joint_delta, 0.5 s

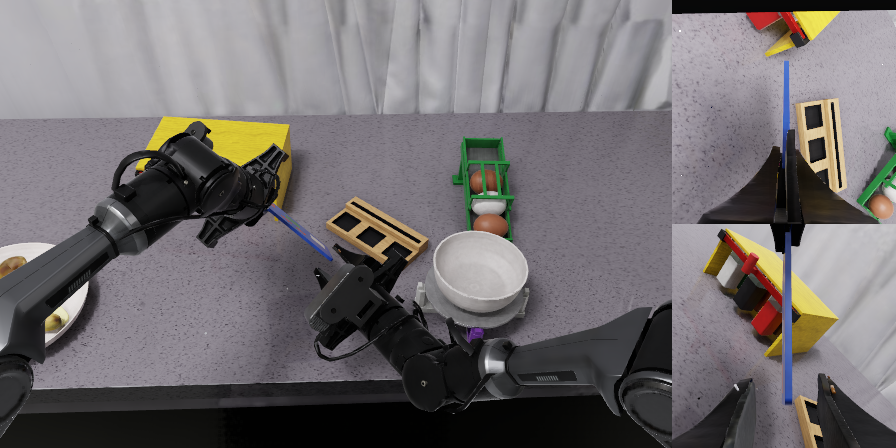R joints 54 89 -37 32 -45 -56, 308 2 120, 84 53 -13, 50 -65 58, 33. L joints -35 86 -82 17 52 -87, 365 97 177, 65 -17 -74, 50 -64 58, 4. Camera -251 0 726, 72 0 -69, 0 -100 0

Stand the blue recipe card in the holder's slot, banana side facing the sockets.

R477533459483524506495 L500500500500500500496
